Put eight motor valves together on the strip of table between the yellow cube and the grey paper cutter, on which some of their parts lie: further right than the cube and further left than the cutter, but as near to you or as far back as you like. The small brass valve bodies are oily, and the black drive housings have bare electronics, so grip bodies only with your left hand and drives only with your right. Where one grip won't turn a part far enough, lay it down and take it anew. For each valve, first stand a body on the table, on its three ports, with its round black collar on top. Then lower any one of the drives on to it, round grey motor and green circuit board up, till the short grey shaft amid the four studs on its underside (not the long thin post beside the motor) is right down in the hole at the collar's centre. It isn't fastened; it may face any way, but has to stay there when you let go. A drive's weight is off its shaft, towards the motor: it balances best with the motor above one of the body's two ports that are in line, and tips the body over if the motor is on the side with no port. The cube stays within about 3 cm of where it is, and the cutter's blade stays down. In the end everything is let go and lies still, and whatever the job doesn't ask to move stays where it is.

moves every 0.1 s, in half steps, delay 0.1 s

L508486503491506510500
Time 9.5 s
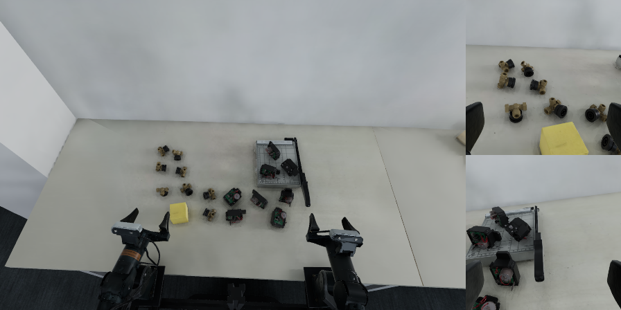C557 R578695323506528596599512491100 L437694328516528595599495485100

L514474507480514523500
L524462514473520530500
L532458521473526530500
L537462527473530530460
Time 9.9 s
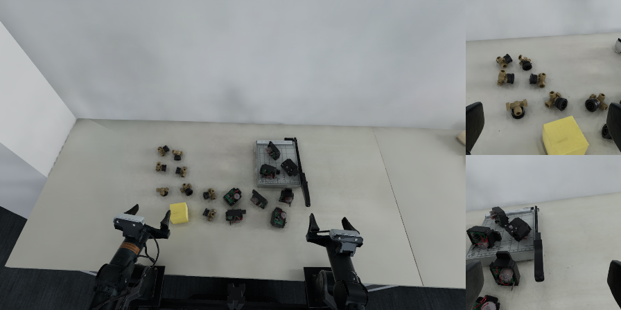C557 R578695323506528596599512491100 L439690329518540590598504479100

L540466534471532529460
L542470541472536527474
L546474546474538524494
L550486551475540519500
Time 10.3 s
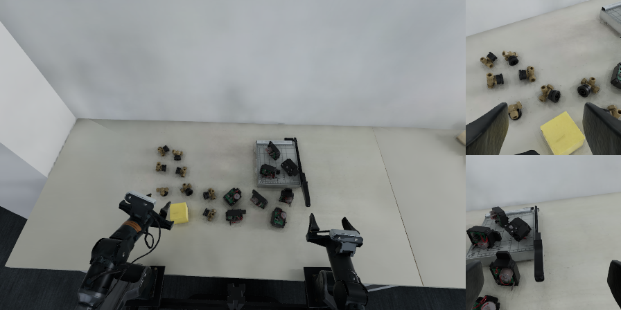C557 R578695323506528596599512491100 L444684334523555580592515463060

L552498552476540515500
L549520552472540513500
L549536550471540511500
L545552547472538510500
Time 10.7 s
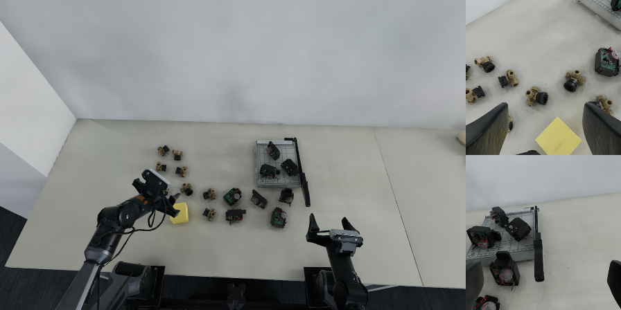C557 R578695323506528596599512491100 L452685344534571562577517439059

L545560545474536507500
L532544531481526504500
L533546527481526499500
L535552531479528498500
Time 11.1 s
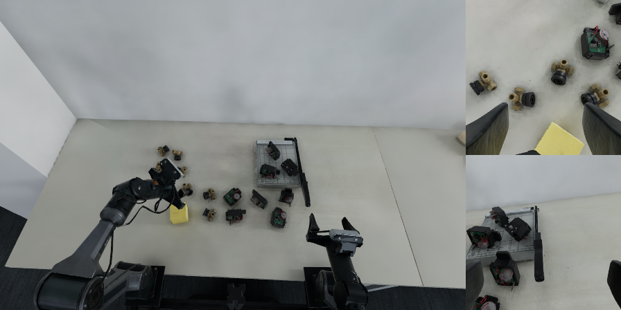C557 R578695323506528596599512491100 L458695351539581544564510424059

L534550528482528498500
L534556525483526496500
L534562525482526495500
L534564525482526495500
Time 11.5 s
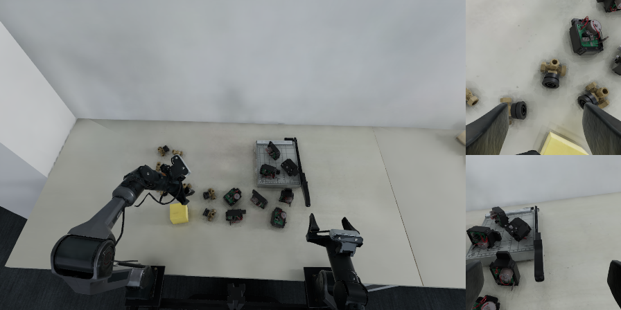C557 R578695323506528596599512491100 L462704356544585529552502415059

L524540514489518495500
L522534507492512494500
L521534505494510494500
L520536506493508496500
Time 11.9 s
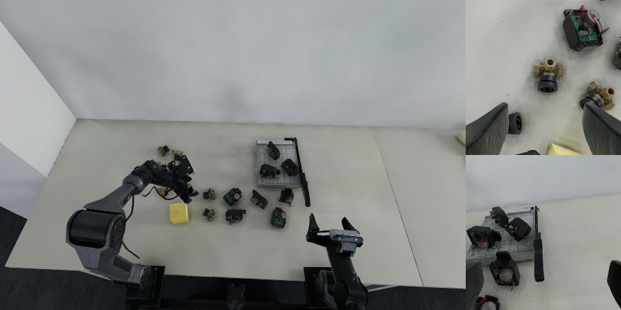C557 R578695323506528596599512491100 L465713358547586519544496410059

L519532508496506495500
L516524508
L516520508
L516518506499504497500
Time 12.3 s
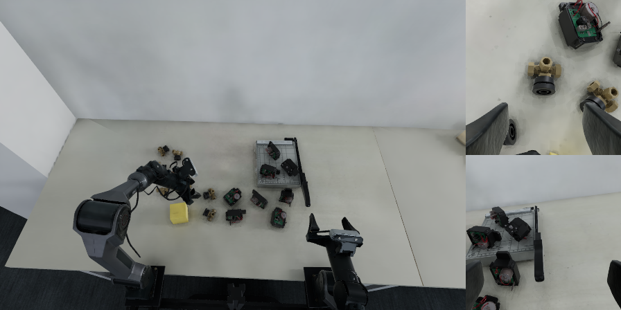C557 R578695323506528596599512491100 L467718359549586515541493409059

L514518505
L515518503
L514516505497504498500
L512510503
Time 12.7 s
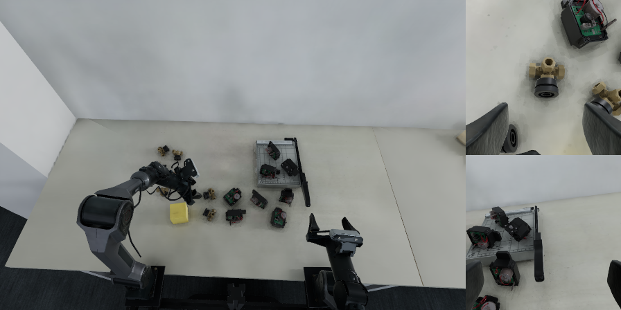C557 R578695323506528596599512491100 L467721359549586515540493409059

L511506502
L511500502
L511500502
L511500502
L510500499
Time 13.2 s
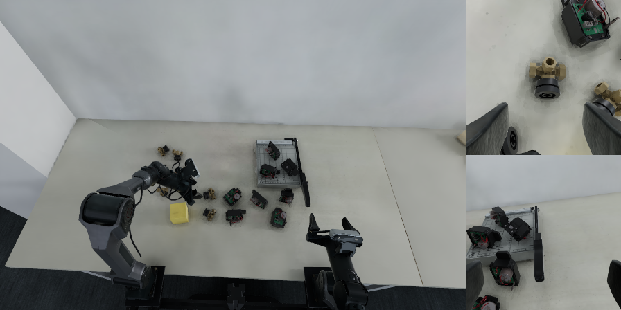C557 R578695323506528596599512491100 L468722360549586514539492408059

L509498501
L504498501
hold
hold
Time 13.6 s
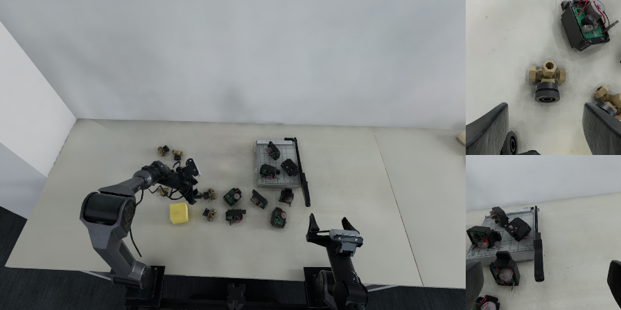C557 R578695323506528596599512491100 L469722360550586514539492408059

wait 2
L511522498
L521542497500498500500
L526558501
L523566501
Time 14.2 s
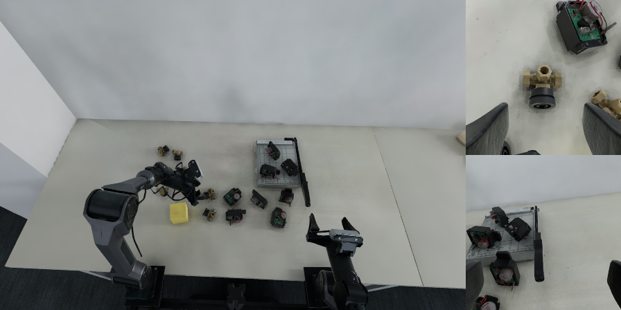C557 R578695323506528596599512491100 L472726360552585512538490408059

L512558503
L506548502
L500534500
L498526499
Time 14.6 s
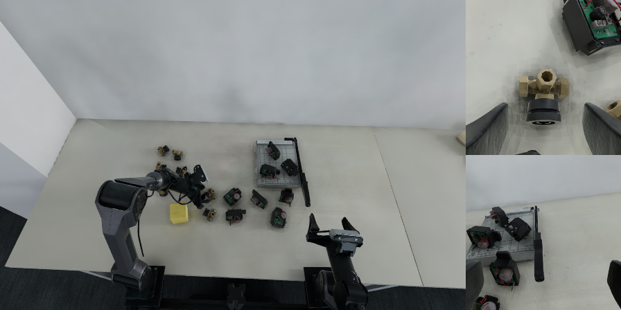C557 R578695323506528596599512491100 L475734360551585513539491408059

L497518498502500504484
L495512497502500504484
L493508496501498503492
L493508496
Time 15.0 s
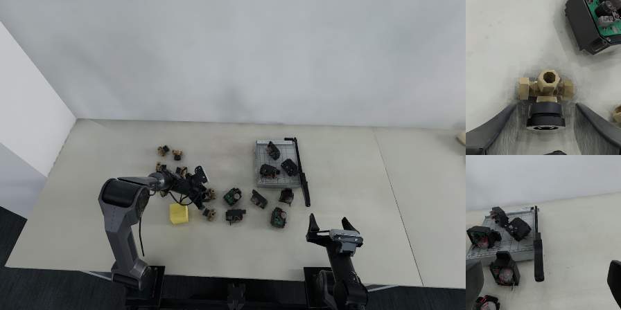C557 R578695323506528596599512491100 L475736361551585514539492408044

L492508494
L492508494
L493506496
L497502498
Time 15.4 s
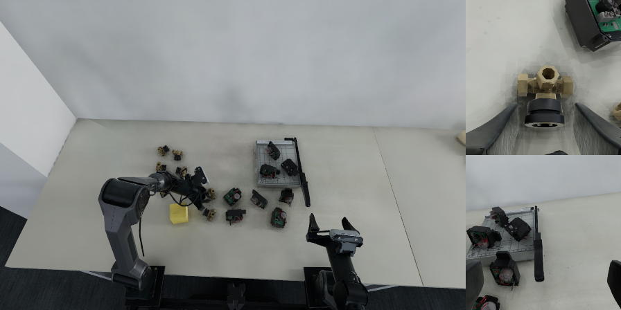C557 R578695323506528596599512491100 L475737360551585514539492408043

L498500499499500502473
L500500500500500500473
L500500500500500500487
L500500500500502500487
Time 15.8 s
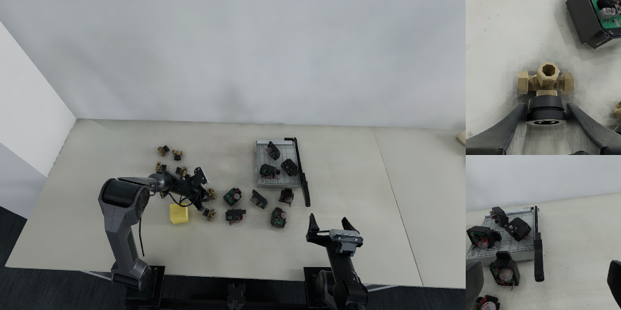C557 R578695323506528596599512491100 L474737360550585514539492408030

L500500500500500500487
L504470501502504501490
L507438500502508501490
L514438507506522506490
L523446513510536509490
L523466516514542514490
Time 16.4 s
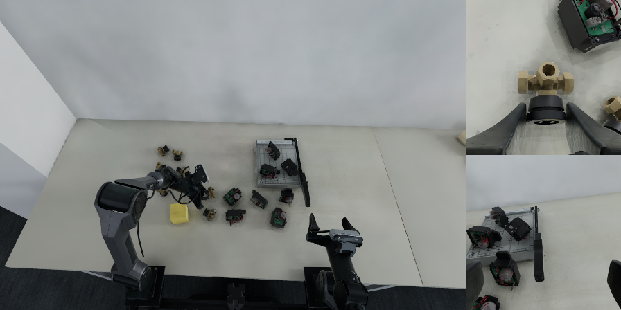C557 R578695323506528596599512491100 L474733360548587512536493407030

L520478516515544517490
L517486518514544519490
L515492520514542519490
L512494522513542521490
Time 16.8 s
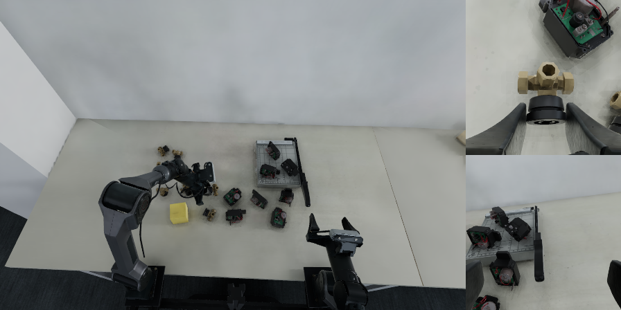C557 R578695323506528596599512491100 L477729363542590508512503401030

L509492526514542522490
L509490530516540523490
L506488533518540524490
L507488536518538527490
